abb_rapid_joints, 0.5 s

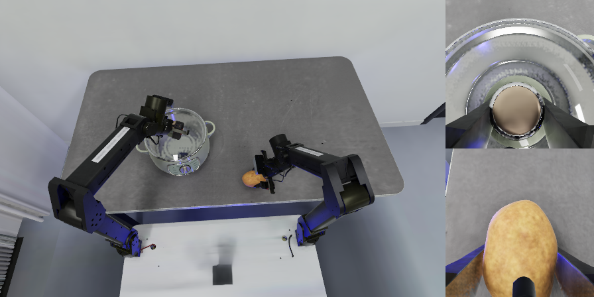R joints 14 89 40 -32 -32 -75, 225 -152 25, -2 56 -83, 100 3 -1, 58. L joints -22 90 77 -41 -2 0, 384 144 181, 52 -21 -83, -38 -92 -1, 44. Camera -125 -25 929, 48 -1 -88, -6 -100 -2
T_ROB_R: MoveAbsJ [14.5,88.7,40.3,-31.8,-32.2,-75.2], vmax, fine, tool0;
T_ROB_R: g_MoveTo 57.9;
T_ROB_L: MoveAbsJ [-21.7,90.1,76.7,-40.7,-1.7,-0.2], vmax, fine, tool0;
T_ROB_L: g_MoveTo 43.6;

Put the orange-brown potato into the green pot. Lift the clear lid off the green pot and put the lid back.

T_ROB_R: MoveAbsJ [14.9,81.2,49.2,-47.8,-31.6,-74.9], vmax, fine, tool0;
T_ROB_R: g_MoveTo 17.7;
T_ROB_L: MoveAbsJ [-21.6,90.5,87.4,-50.4,-1.3,-0.4], vmax, fine, tool0;
T_ROB_L: g_MoveTo 0.0;
